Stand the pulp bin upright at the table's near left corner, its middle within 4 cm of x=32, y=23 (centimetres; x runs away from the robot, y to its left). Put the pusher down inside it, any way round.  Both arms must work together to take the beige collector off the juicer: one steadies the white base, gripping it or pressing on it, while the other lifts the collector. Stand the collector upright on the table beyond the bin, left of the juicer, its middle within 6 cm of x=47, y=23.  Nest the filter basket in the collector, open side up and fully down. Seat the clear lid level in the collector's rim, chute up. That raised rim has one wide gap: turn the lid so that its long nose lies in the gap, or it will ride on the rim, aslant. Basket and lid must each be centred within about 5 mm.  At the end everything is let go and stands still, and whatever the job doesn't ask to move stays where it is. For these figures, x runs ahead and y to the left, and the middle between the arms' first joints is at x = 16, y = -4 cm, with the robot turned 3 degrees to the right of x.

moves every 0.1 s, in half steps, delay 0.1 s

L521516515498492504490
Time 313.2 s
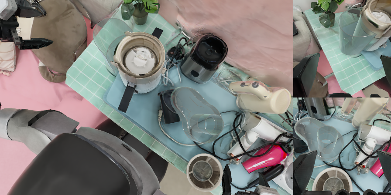C579 R561635231518559579597502476080e526633180 L438619318572562531542496410080e407610265

L543530530495484508490
L550532527495484508494
L553538528492482510489
L555542531492480510489
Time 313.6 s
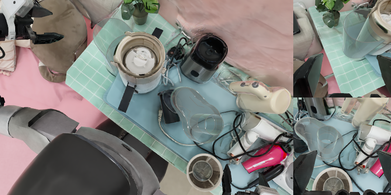C579 R561635231518559579597502476080e526633180 L444624323567564536550496414068e408611268

L550538527492482510494
L549544526490482511489
L548544527491482513489
L548542524491484513494
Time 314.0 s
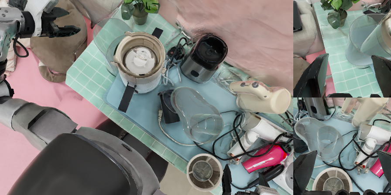C579 R561635231518559579597502476080e526633180 L453629329560568542560497420053e411613275

L528534511492490510500e513488520
L521530508491490508490e507480512
L523518514496492505490
L531510516498492501494
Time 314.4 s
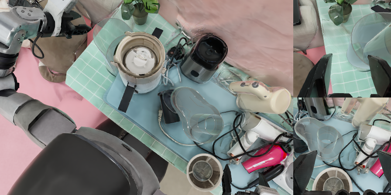C579 R561635231518559579597502476080e526633180 L458635331552574543566497425044e415612280

L523512514499494503500
L518510510498494501500
L514506510499496503500
L513502509e503480505
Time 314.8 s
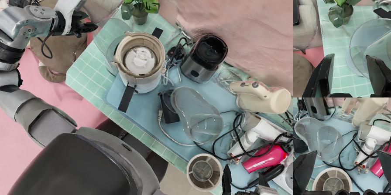C579 R561635231518559579597502476080e526633180 L462638333549575544569497428040e417611283

L513500509501496502500e502480503
L513498509
L515496509
L513496509502498499500
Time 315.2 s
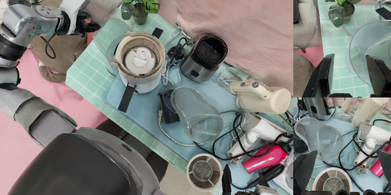C579 R561635231518559579597502476080e526633180 L463639334547577544570498429040e417608284

L509494506
L505492504
L503490505
L503490505
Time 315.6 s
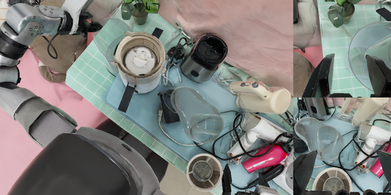C579 R561635231518559579597502476080e526633180 L464640335546577544571498429040e418608284

L503488505
L505490504
L504492502
hold
hold
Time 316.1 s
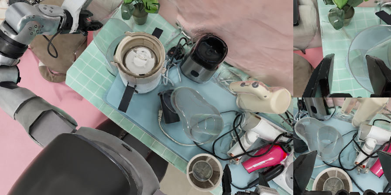C579 R561635231518559579597502476080e526633180 L465639335547576545571498429040e418608285

hold
L506520506501498502494
L511542514503498501494
L518558517503500501492
L516566518501500502494
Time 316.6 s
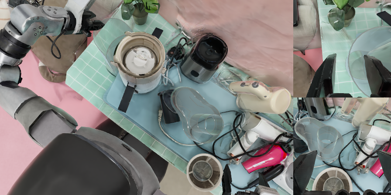C579 R561635231518559579597502476080e526633180 L466642337547575546571498430034e418609285

L509544511
L500526504
L497510499499500503470
L498504501501500502470
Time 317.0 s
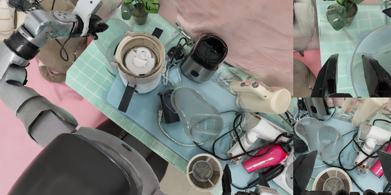C579 R561635231518559579597502476080e526633180 L468649338546576546571499430023e420612286

L500502500500500500484
L497504499499498503494
L497504499499498503494
L497504499499500503494
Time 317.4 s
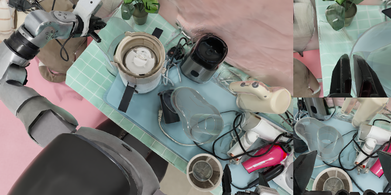C579 R561635231518559579597502476080e526633180 L468649338547575546571499430006e420612286

L486500511
L473498522
L474498519
L477492519
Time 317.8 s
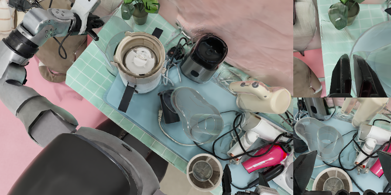C579 R561635231518559579597502476080e526633180 L466649340546576545571499430006e420611286

L478488518
L478488521
L488488515
L487480517
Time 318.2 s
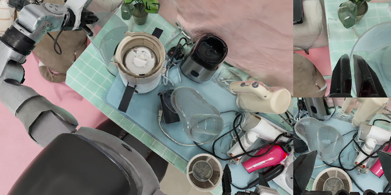C579 R561635231518559579597502476080e526633180 L462648343545577546572500430006e420609287

L482470521
L486472519
L495484510
L504492502
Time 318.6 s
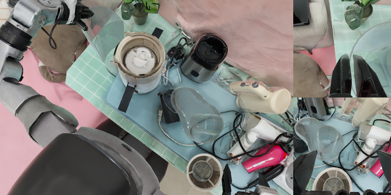C579 R561635231518559579597502476080e526633180 L459646346544577546572500431006e420607287

L505490504
L507490503
L506490501
L504492502
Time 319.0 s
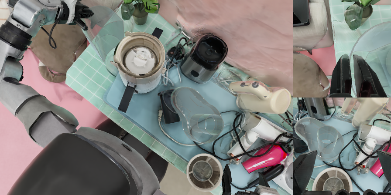C579 R561635231518559579597502476080e526633180 L459645346545577546572500430006e420607287

L504494502
L503496501
hold
hold
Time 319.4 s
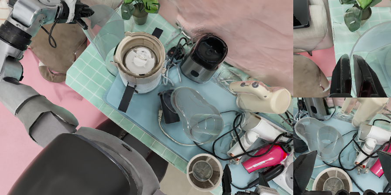C579 R561635231518559579597502476080e526633180 L459645346545576546572500430006e420607287

hold
hold
L486500474499508498494
L471502447499518498494
L480488442502524496494
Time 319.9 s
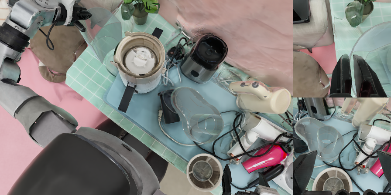C579 R561635231518559579597502476080e526633180 L455647343544578544571499430006e418607285

L491470444506528491495
L480470446508526495495
L473484446506522498495
L471486447506522498495
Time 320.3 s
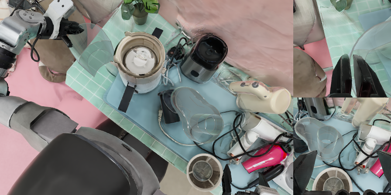C579 R561635231518559579597502476080e526633180 L451647331553577535560496420006e412609276

L472492449504522500495
L473496451503520501495
L480496461503516501495
L483500466501514502495
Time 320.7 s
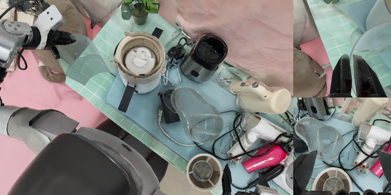C579 R561635231518559579597502476080e526633180 L446645323557576530551496414006e408611267

L485506472500510500495
L485508476500508500495
L487510480498506501495
L489510483
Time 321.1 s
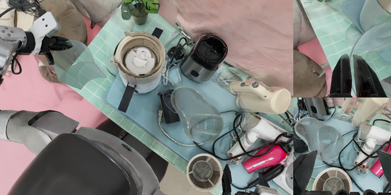C579 R561635231518559579597502476080e526633180 L444645318560576527545496411006e406611263

L493512488
L495516492
L496518493
L493522493
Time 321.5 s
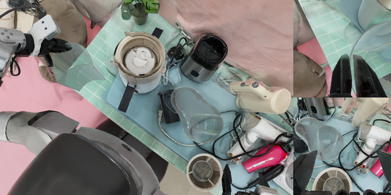C579 R561635231518559579597502476080e526633180 L444646317560576526543497410006e406611262

L494518494
L494514494
L495510496
L493508497
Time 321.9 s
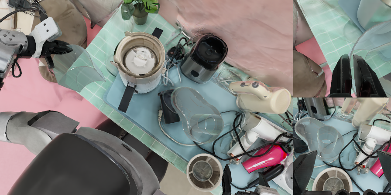C579 R561635231518559579597502476080e526633180 L444648317560576525543496410006e406612262

L495508496
L495508496
L495506496
L496504498
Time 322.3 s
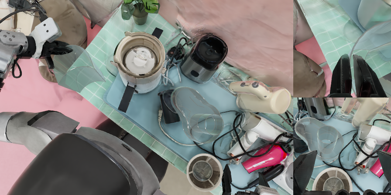C579 R561635231518559579597502476080e526633180 L444648317560576525543496410006e406612262

L496504498
L496504498500500500521
L496504498500500500521
L499502498500500500515
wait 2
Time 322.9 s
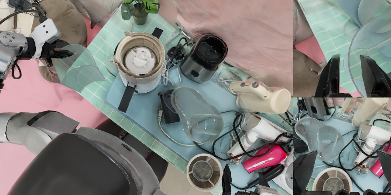C579 R561635231518559579597502476080e526633180 L443649316559576525543496410025e406612261

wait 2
L494470499
L491442496
L503434501497502495500
L518442505494506487500
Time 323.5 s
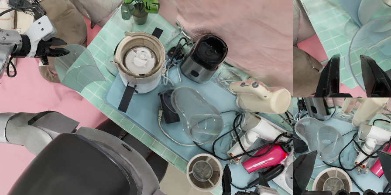C579 R561635231518559579597502476080e526633180 L442644316559577525544496410025e406610262

L542472518488508474507
L560494528484508467507
L551506520487508475500
L549514518484508475506
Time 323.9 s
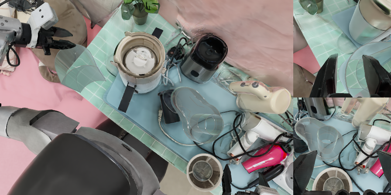C579 R561635231518559579597502476080e526633180 L450639319570570518537486408031e408609268

L557516523484508470505
L548510519488508477500
L545514514487506482505
L555510515488508484505
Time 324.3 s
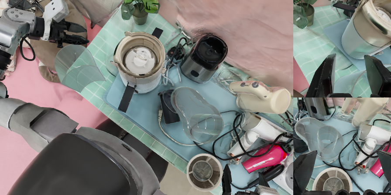C579 R561635231518559579597502476080e526633180 L458641323579560509530475408037e412609276

L570500517493510488505
L567506512493508497500
L563504503498508511500
L561500499502508518500
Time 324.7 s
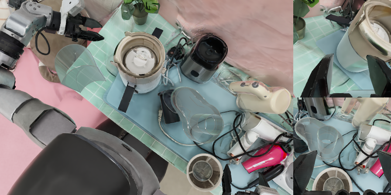C579 R561635231518559579597502476080e526633180 L470640326583555503522472407042e417608283

L557496490508506531500
L558492487511506536500
L550494485511506540500
L536502486510504539500
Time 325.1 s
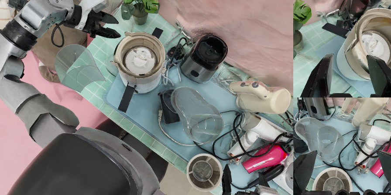C579 R561635231518559579597502476080e526633180 L483635326575566503520482404043e423606289

L522510491506500536500
L508508495506500525500
L509502499505500518500
L512496500507500515500
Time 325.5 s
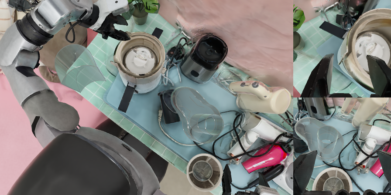C579 R561635231518559579597502476080e526633180 L488636324563577504520489403043e430606295

L519488500509502514500
L512494500507500512500
L510494501506500510500
L511492502505500508500
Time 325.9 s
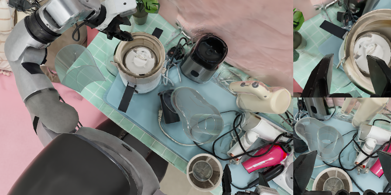C579 R561635231518559579597502476080e526633180 L491635323557582506520493402043e434605297

L513490501507502507500
L511490502507502507500
L509490504507500507500
L507490503505500504500
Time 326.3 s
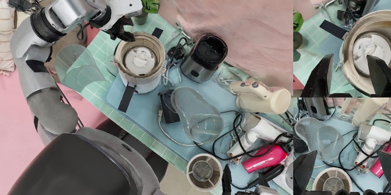C579 R561635231518559579597502477080e526633180 L492634323553584507519496402043e437605299

L504494502e500486500
L502492503e496486498
L506490501
L507492503
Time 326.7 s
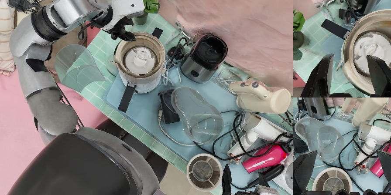C579 R561635231518559579597502477080e526633180 L492635323551585508519498402043e437603299

L505488504
L504492502
L501496502
hold
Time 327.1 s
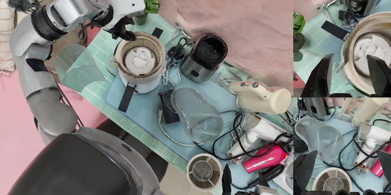C579 R561635231518559579597502477080e526633180 L493634323552585509519498402043e437603299

hold
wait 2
R501502502e501502502
R504506510504496502500e503508508
R505514523509494506500e503514517
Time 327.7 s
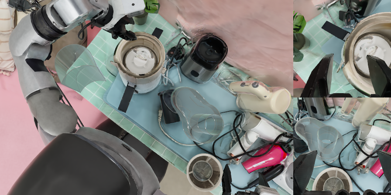C579 R561635231517558579597503477080e526634181 L493634323552585509519499402043e437603299

R508524535511490510500e505522527
R506532551513484513500e509528537
R503542564514478515500e511532547
R494550580514472515500e510534557
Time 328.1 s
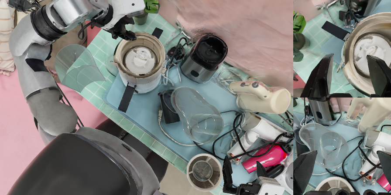C579 R563639238508553585598510484080e528638186 L493634323552585509519499402043e437603299

R483556596514466515500e510534565
R466558611512458511500e511530574
R449558625508452509500e511526578
R430556632508446505500e510520583
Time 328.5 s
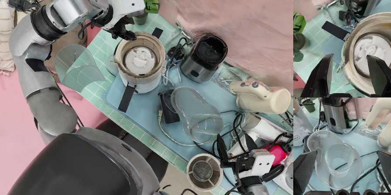C579 R559648255486544589598519505080e530643198 L493633323552585509519499402043e437603299

R409552633504440500500e508514587
R391546628503436493500e503508588
R381538618503432486500e503502588
R374532603503432482500e500496583
